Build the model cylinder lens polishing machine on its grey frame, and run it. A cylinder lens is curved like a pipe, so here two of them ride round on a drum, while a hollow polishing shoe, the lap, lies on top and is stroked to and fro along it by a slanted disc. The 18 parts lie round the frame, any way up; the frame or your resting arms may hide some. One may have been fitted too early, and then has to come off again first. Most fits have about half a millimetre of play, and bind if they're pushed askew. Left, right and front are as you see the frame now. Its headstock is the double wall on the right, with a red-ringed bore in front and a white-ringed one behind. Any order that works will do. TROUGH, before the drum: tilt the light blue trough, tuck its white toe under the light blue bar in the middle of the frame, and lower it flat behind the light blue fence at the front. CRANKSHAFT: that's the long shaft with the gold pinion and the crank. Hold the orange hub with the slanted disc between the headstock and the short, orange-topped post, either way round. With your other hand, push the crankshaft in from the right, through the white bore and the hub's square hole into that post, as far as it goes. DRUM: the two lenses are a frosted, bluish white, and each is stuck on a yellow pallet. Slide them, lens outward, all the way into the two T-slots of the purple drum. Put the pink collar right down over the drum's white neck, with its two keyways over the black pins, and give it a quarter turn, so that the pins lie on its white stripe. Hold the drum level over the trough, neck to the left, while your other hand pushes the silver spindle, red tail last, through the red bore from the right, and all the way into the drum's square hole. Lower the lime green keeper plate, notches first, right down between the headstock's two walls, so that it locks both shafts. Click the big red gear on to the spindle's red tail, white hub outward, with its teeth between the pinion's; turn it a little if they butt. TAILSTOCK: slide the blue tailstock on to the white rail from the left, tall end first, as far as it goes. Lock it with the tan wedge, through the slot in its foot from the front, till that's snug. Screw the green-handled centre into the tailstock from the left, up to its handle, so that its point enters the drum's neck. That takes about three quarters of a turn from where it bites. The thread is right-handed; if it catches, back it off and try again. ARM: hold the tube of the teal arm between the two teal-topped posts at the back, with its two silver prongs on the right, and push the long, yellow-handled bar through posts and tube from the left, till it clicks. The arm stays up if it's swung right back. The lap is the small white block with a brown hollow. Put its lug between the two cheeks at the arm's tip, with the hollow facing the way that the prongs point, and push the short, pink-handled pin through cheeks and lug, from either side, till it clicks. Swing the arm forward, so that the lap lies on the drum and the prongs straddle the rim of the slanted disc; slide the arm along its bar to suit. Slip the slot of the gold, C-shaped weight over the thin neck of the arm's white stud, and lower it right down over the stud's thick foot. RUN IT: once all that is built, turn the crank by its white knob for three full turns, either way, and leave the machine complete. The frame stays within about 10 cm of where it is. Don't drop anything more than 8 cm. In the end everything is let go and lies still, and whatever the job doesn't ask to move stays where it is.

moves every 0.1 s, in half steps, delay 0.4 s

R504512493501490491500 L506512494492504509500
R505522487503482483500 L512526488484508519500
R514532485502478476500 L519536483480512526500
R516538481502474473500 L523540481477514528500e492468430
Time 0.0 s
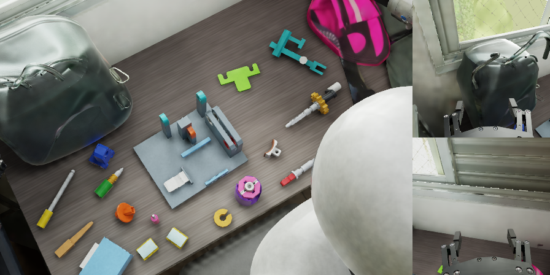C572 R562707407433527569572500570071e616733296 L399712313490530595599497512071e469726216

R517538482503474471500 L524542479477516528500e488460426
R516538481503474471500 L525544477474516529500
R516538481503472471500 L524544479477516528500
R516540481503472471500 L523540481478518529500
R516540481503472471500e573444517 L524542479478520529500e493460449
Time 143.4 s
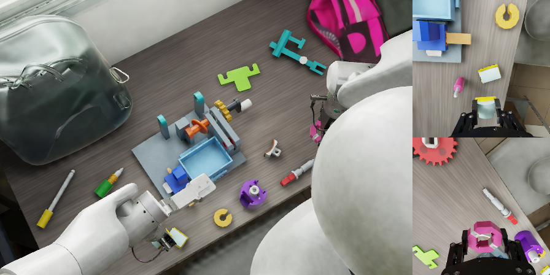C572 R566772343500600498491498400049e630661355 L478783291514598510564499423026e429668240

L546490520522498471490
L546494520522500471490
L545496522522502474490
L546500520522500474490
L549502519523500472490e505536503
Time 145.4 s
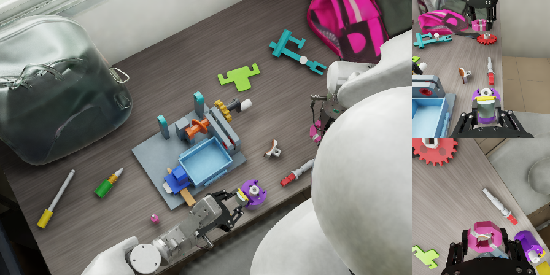C572 R566772343500600498491498400049e630661355 L519779309575532558561499421026e436695238

L507502504505502496490
L502502504
hold
hold
hold
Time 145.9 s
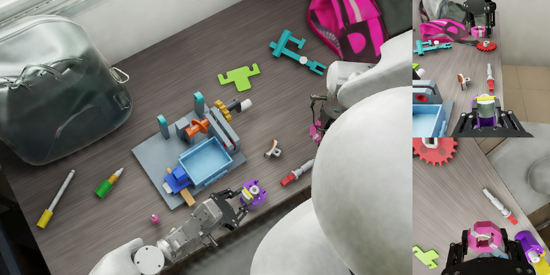C572 R566772343500600498491498400049e630661355 L521780310577525559561499421026e438700239

hold
L500504500502496501490
L501510498502492504490
L503512495501494503490
L502508497
L500508500
L500508500
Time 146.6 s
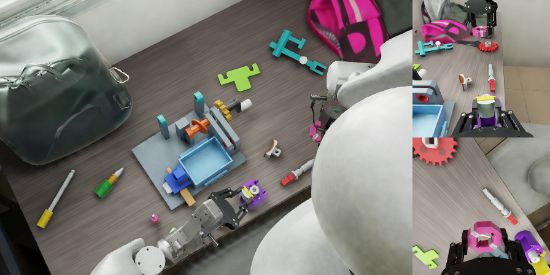C572 R566772343500600498491498400049e630661355 L521781311575525561563501423026e439701239

L500508500
L500504500
hold
hold
hold
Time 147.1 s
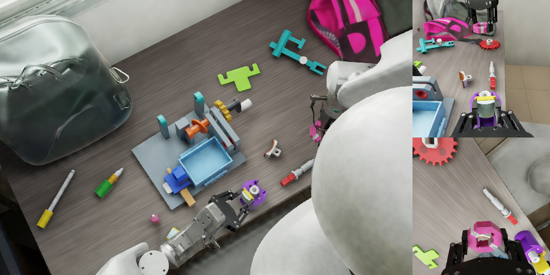C572 R566772343500600498491498400049e630661355 L521783310574525562564501423026e439702239

L498510499
L498516499
L500516500
L500514500
L499510502
L500510500
L500512500
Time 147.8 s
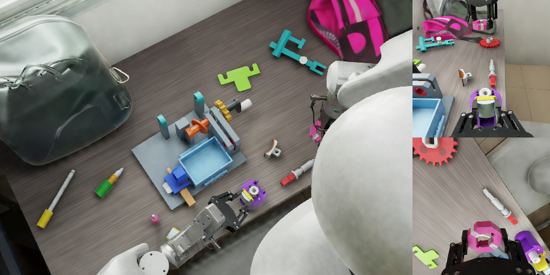C572 R566772343500600498491498400049e630661355 L521786310574525562564501423026e440704240

L500508500
hold
hold
hold
L500500500500500500514
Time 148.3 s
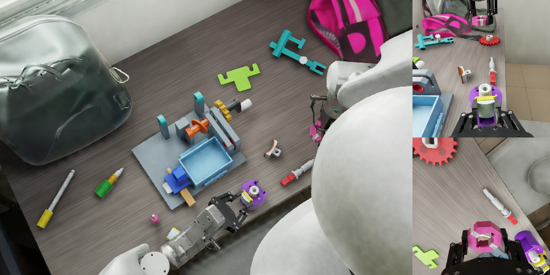C572 R566772343500600498491498400049e630661355 L521788310574525562564501423026e441705241

L500500500500500500509
L500500500500500500508
hold
hold
hold
L482494487500500500536
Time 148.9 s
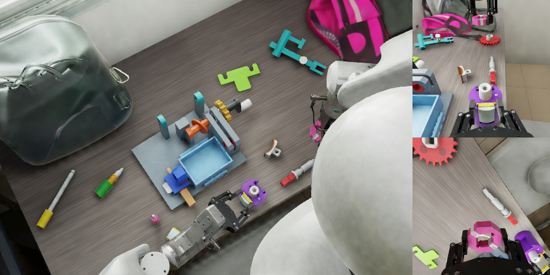C572 R566772343500600498491498400049e630661355 L521788310574525562564501423034e441705241

L465488473500500500536
L465490473497504510526
L480492479495510516508
L492488493495516525500
L500490500493520531500
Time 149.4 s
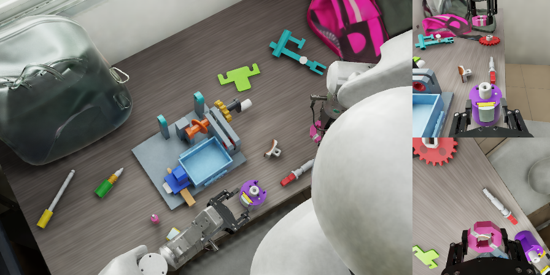C572 R566772343500600498491498400049e630661355 L518787308574525562564501423063e440703239

L503484506495522532500
L506488506495522532500e486466501
L506488506494520534500e488472505
L507488509495520532500
L508488510495522532500
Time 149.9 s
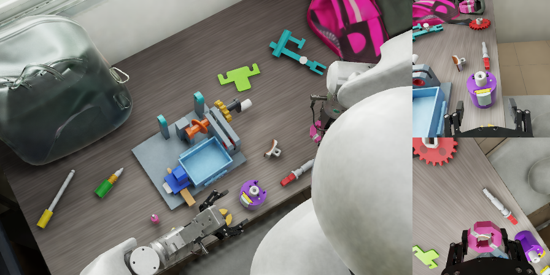C572 R566772343500600498491498400049e630661355 L516786305574546549551509415070e435694238

L509490508495522532500
L509488508495522532500
L509490508494522534500
L511492509494522534500
L512492507495522532500
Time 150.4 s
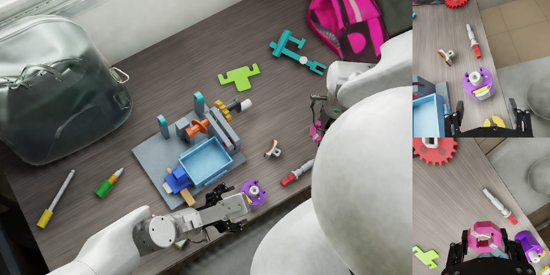C572 R566772343500600498491498400049e630661355 L517785306564570533531516406070e433687243

L510492506493522531500e516496563
L510492506492522533500e522496569
L512492512495522532500
L513492510495524532500
L509494508494524534500
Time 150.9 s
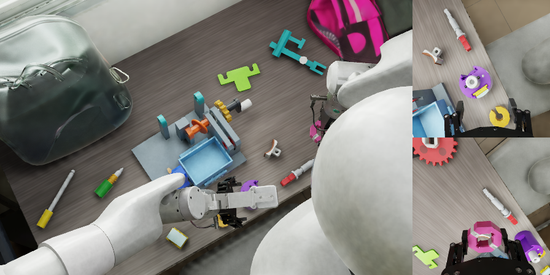C572 R566772343500600498491498400049e630661355 L518784307544588517508514401070e435684258

L506496510494522534500
L506496510494522534500
L506496510494522534500
L509496512496502523500
L508496514498482515500
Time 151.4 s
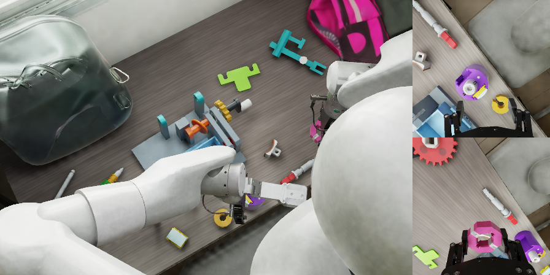C572 R566772343500600498491498400049e630661355 L521783308519598504486507401070e444681277

L509498508499468506500
L514498508499462502500
L510500506500460500500
L510500506501460498500
L510502503499460497500
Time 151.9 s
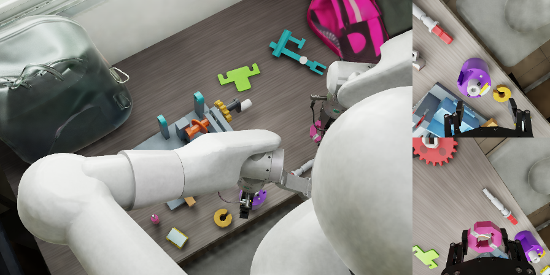C572 R566772343500600498491498400049e630661355 L522782311500600500491500400070e455681289

L502500513501460503500
L501502514502460504500e516480521
L502502513502460504500e511500509
L503504511501462503500
L508506507500462500500
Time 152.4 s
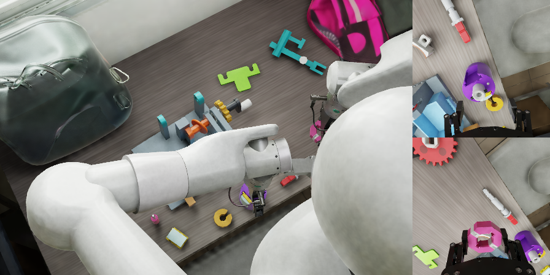C572 R566772343500600498491498400049e630661355 L525782312502600499527499404070e456686289

L506510501498468499500e504508500
L503512502500474500500e510482515
L495510509502482504500
L496506502502492501500
Le503490506
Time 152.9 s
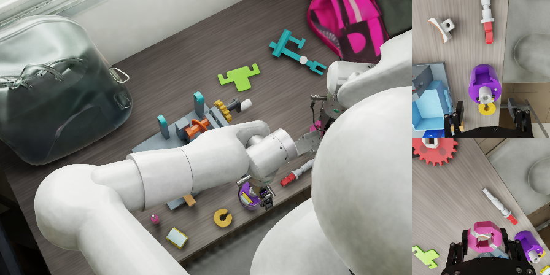C572 R566772343500600498491498400049e630661355 L527784313502600499558498419070e458688289

Le503488506
hold
hold
hold
hold
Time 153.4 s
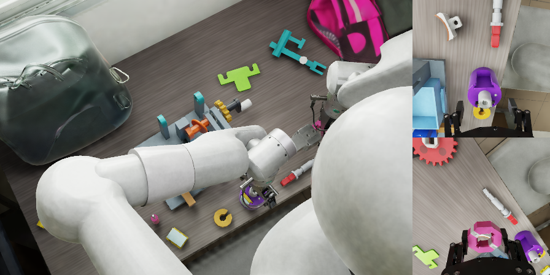C572 R566772343500600498491498400049e630661355 L527785314500600500564500423070e459686291

hold
L500518500500502500500
L500530500
L498534499499502502500e517494515
L500522500e517480519
L494516506
L495516504
L497516501
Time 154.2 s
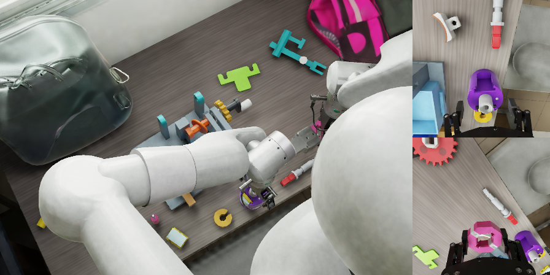C572 R566772343500600498491498400049e630661355 L527789313501600499563499423070e460687292

L500514500
L499514502e509494508
L499516502e509494508
L495514504
L498508503
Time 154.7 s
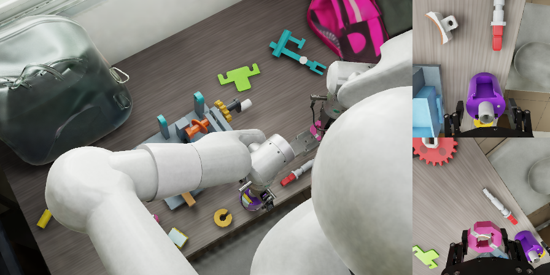C572 R566772343500600498491498400049e630661355 L527793314500600500563500422070e463686294

hold
hold
hold
L499502502500500500460
L500500500500500500460
